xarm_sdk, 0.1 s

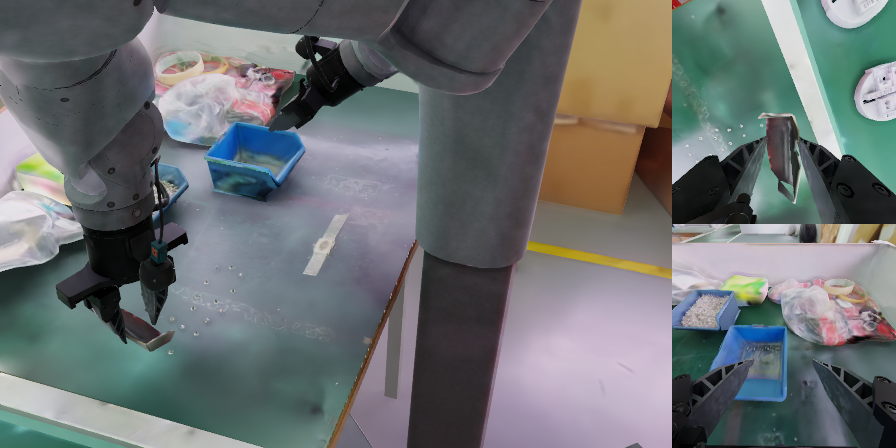R 315 -217 92, 74 -1 -67, -1 -100 0, 72. L 314 229 75, 0 0 -100, 41 91 0, 36. Camera -86 739 678, 25 -75 -61, -95 -32 0
right.set_servo_cartesian([315.2, -216.9, 91.6, -179.7, -47.7, -0.8])
right.set_gripper_position(744)
left.set_servo_cartesian([313.6, 228.6, 75.4, 179.8, 0.1, 156.1])
left.set_gripper_position(373)

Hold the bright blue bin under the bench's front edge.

right.set_servo_cartesian([320.5, -217.5, 78.9, -179.7, -47.7, -0.8])
right.set_gripper_position(615)
left.set_servo_cartesian([314.9, 227.6, 61.5, 179.9, -0.3, 156.6])
left.set_gripper_position(345)
